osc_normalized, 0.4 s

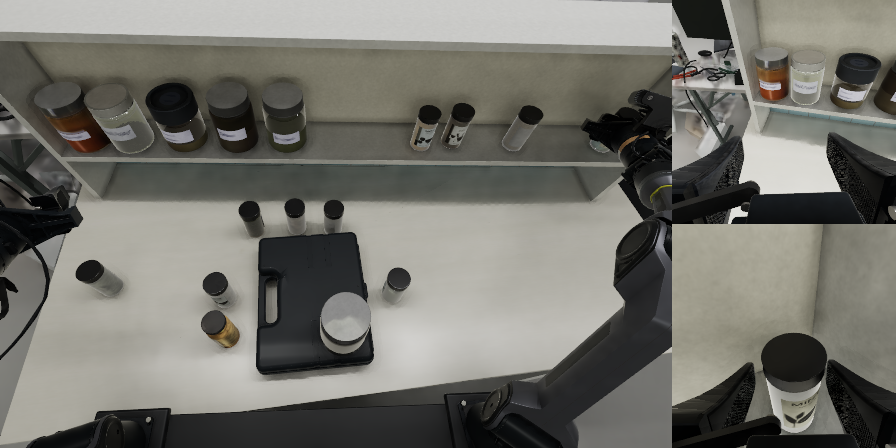R 526 -656 215, 84 -42 -34, -45 -89 -1, 60. L 294 370 306, 88 21 -42, 22 -97 -2, 72. Camera 14 -21 694, 51 -5 -86, -5 -100 3

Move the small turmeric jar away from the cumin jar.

[-0.271, 0.175, 0.143, 0.005, 0.035, 0.006, -0.20, -0.149, -0.222, -0.202, 0.080, 0.200, -0.261, -0.41]
